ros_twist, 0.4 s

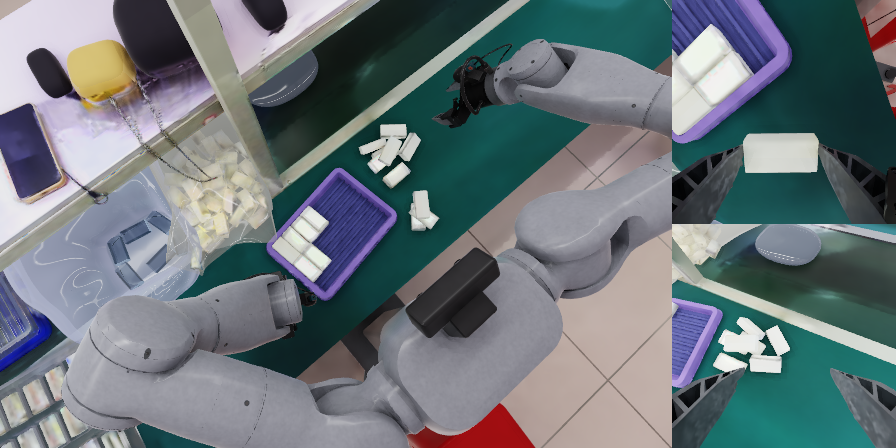R 347 -393 191, 49 22 -84, 39 -92 -1, 82. L 236 184 79, 8 -3 -100, -89 45 -8, 68. Camera 120 124 1089, 18 -15 -97, -64 -77 0

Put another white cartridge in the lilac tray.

right_twist: {linear: {x: 0.000, y: 0.000, z: 0.000}, angular: {x: 0.00, y: 0.00, z: 0.00}}
right_gripper: {position: 0.082}
left_twist: {linear: {x: 0.100, y: -0.132, z: -0.009}, angular: {x: -0.09, y: -0.22, z: 0.51}}
left_gripper: {position: 0.058}
